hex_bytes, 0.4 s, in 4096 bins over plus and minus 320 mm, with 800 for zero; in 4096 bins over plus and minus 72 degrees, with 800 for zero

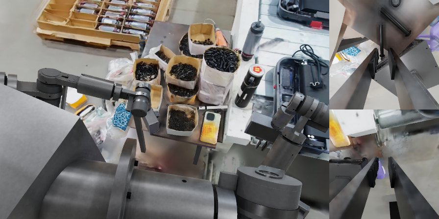R 358 912 397, -2 100 -2, 92 1 -40, 17. L -82 1067 564, 1 100 -1, 42 -1 -91, 16. Camera 1079, -1 85 53, 100 1 0

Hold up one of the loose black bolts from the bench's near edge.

800800800800800800D1F7FB8007FC800800800D50
